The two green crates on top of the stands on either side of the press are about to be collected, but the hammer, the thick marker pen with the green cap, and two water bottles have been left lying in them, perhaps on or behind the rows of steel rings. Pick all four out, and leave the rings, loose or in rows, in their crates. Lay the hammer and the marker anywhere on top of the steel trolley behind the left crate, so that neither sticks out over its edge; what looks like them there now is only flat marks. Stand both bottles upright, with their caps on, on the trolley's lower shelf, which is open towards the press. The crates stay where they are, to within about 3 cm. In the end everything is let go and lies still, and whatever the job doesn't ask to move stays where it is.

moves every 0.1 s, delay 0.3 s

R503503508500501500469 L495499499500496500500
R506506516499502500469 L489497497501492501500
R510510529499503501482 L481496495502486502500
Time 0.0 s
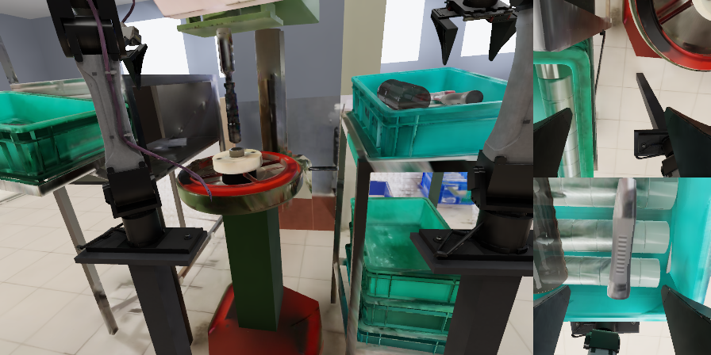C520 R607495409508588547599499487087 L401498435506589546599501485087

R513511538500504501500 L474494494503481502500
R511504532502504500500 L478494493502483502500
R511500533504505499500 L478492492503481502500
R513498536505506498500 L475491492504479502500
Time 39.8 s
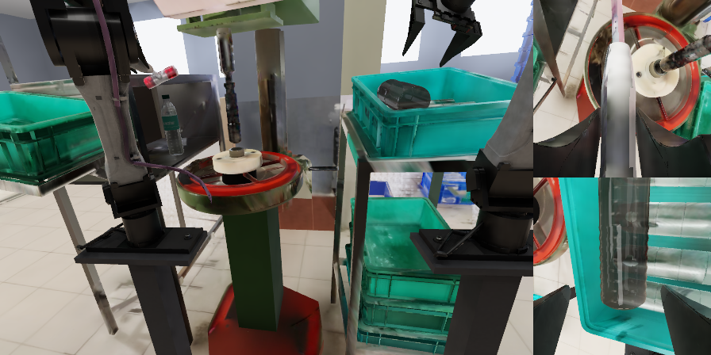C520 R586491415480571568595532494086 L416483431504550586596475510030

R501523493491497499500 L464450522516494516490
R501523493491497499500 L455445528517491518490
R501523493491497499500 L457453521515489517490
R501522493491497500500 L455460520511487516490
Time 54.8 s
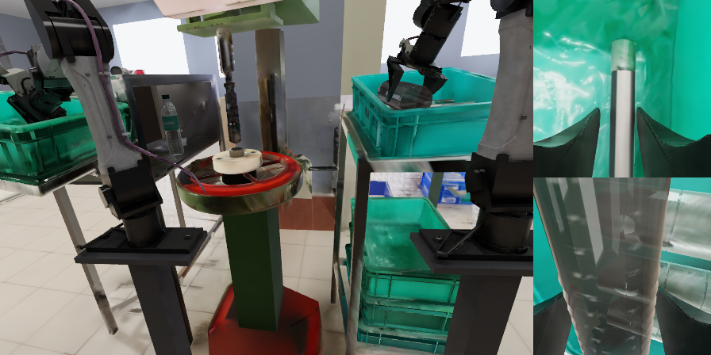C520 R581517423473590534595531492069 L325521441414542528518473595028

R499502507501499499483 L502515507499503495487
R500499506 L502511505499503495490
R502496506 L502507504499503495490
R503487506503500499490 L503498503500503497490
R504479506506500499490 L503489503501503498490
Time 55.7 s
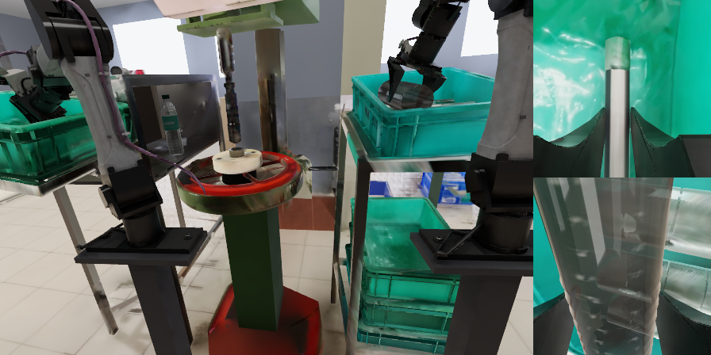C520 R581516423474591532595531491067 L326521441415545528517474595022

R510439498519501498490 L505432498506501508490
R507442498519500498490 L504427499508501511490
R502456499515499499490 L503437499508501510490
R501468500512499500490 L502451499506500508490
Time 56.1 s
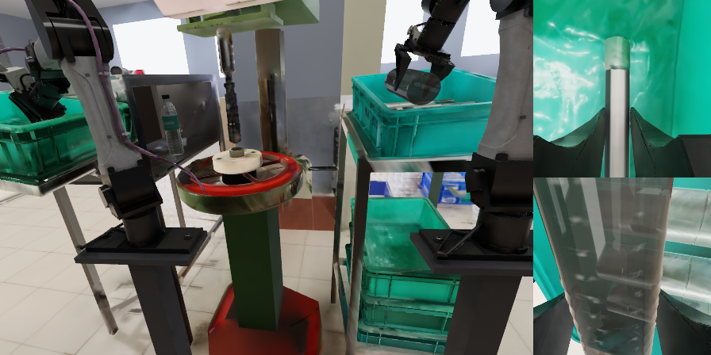C520 R586506423477589540595530489067 L328518440417549526516477596022

R499475501510498500490 L501461498505500507490
R498476501510498500490 L501465499504500507490
R498476501510498500490 L501465499505500507490
R498476501510498500490 L501465499505501507490
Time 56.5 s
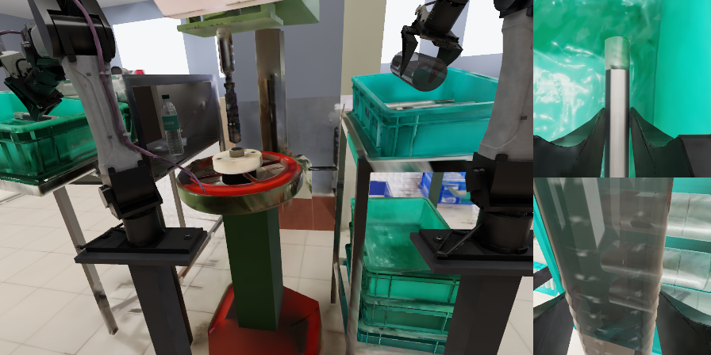C520 R587501422478587544595529490067 L328511440416546528517474595022

R498476501510498500490 L500465499505501506490
R498476501510498500490 L500465499505501506490
R498476501510498500490 L500465499505501507490
R498479500509498501490 L500465499505501507490
R498485500506498501490 L500465499505501506490
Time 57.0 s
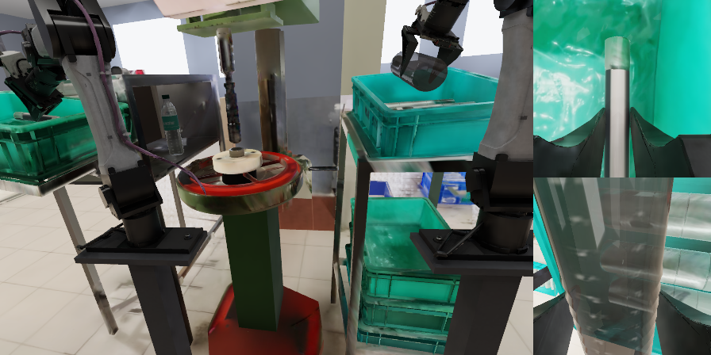C520 R587501423478587545595529490067 L328511440415546527517475595022

R499492501503499501490 L500465499505501506490
R499498502 L500465499505501507490
L500465499505501507490
L500465499505501506490
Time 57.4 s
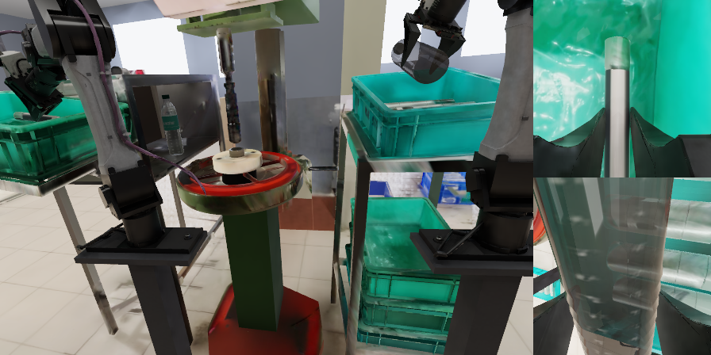C520 R586496422477583551595530493067 L328511440415546527517475595022

L500465499505501506490
L500465499505501507490
L500465499505501507490
L500465499505501506490
L500465499505501506490
L500465499505501507490
L500465499505501507490
L500465499505501506490
L500465499505501506490
L500465499505501507490
R492493498503498501490 L503454496505501507490
R484486494507497501490 L505444493505501506490
R469473489514494503490 L509423491504503508490
R473475488512495503490 L506426494506503510490
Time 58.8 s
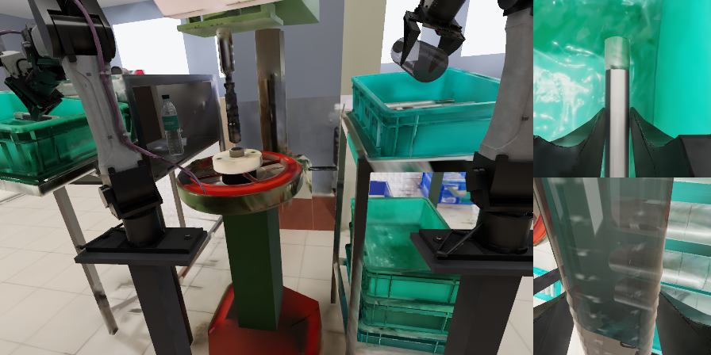C520 R586495422476582551595531494067 L328511440416546527517475595022

R463473481513493505490 L508417493506505512490
R463482484511494505490 L513422497503509511490
R458487486511493506490 L515420502502512512490
R460491484510494506490 L515422506502514513490
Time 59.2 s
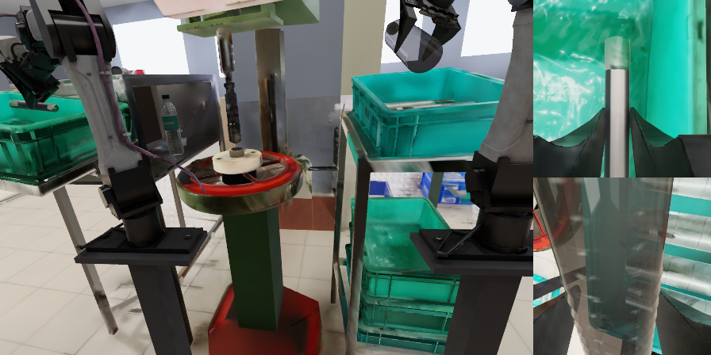C520 R580486420473574561595532504067 L330500438416546527518476595022

R462495486510494506490 L518431515500517513490
R462499487509495506490 L520441523498518513490
R466504488508496505490 L519453527497518511490
R468509489508497504490 L520462531496518511490
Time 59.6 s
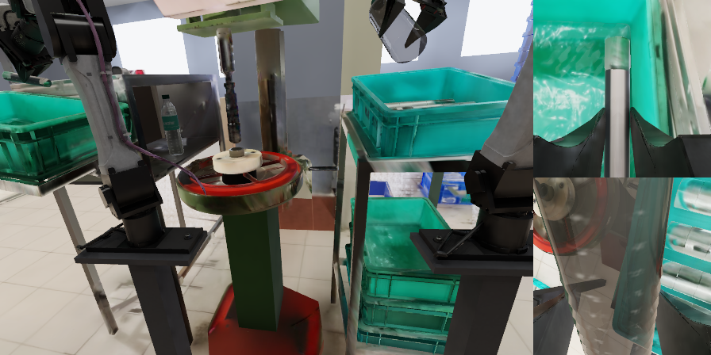C520 R566478416462558572592534521067 L333479439415539535529479593022

R469512491509498504490 L520463533496518511490
R473513492508499504490 L521464531497517511490
R475516492508499503490 L522469534498517512490
R476519494508499503490 L522475535498517512490
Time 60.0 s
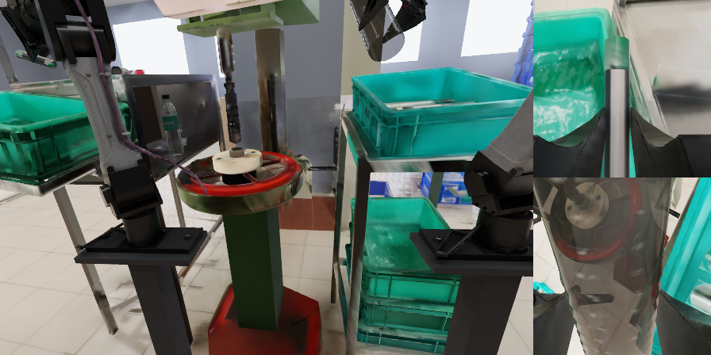C520 R555476413452546575587535535067 L338471448418535546544485589022

R476521494508499503490 L522480537497517511490
R476523495508499503490 L520490536496516509490
R476524495509499503490 L519500534494515507490
R478525495509500503490 L518506531494513506490
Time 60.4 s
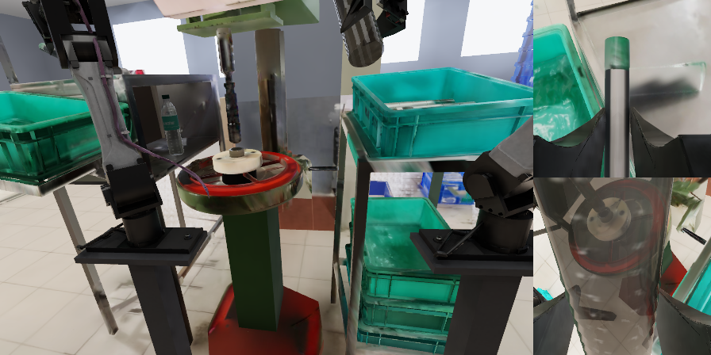C520 R544477410443531576582533547067 L344466460424531557558493581022

R475527494510499503490 L514512524495510503490
R472529494512498503490 L511517517495507500490
R479528496509500501490 L507513509496504499490
R479530497509500499490 L504515507496503498490
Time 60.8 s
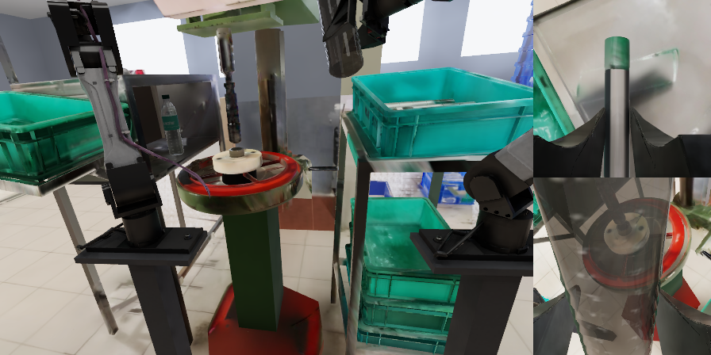C520 R534480407436516575576530558067 L348471472431534564568502573022

R475528498512500500490 L503516506496503497490
R480525498510500499490 L502511504497502497490
R476533500508500497490 L502511504497502497490
R472534502509500497490 L502508504498502497490
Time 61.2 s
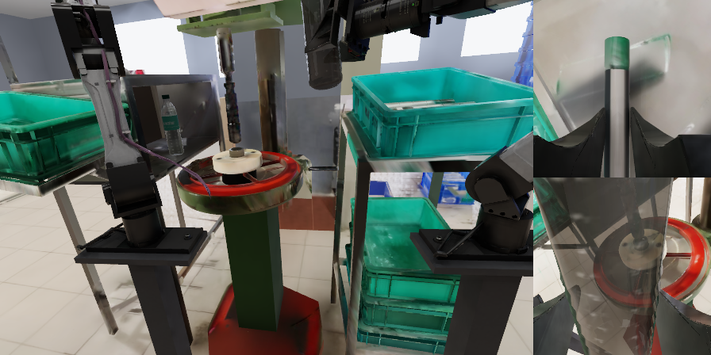C520 R522483404429497571568524569067 L350478475434540563570504571022

R475531501507500497490 L502508504498502497490
R477531502505500496490 L502507504499502497490
R479524503506500497490 L502507504499502498490
R479520502506500498490 L502507504499502498490
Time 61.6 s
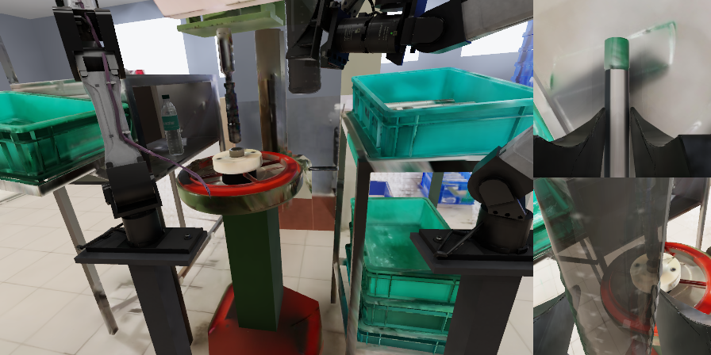C520 R513487403426487566564518575067 L350481475435543562571505571022

R482522501505500497490 L502507504499502498490
R487522501503501496490 L502507504499502498490
R490520500502501496490 L502507504499502498490
R492517500502501497490 L502507504499502498490
